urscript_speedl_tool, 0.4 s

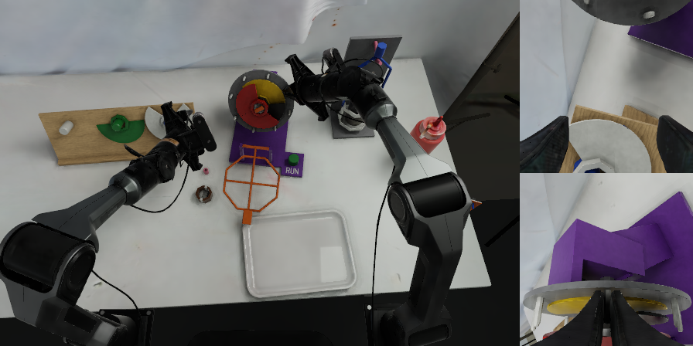R 67 687 531, -52 70 48, 51 71 -48, 5. L -165 725 457, 18 57 80, 34 73 -60, 60. Camera 871, -1 91 42, 100 1 0

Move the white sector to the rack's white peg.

speedl(in_tool([0.000, 0.000, 0.000, 0.00, 0.00, 0.00]), a=5) # right
rq_move(255) # right
speedl(in_tool([-0.099, -0.007, -0.002, 0.14, -0.24, -0.09]), a=5) # left
rq_move(102) # left
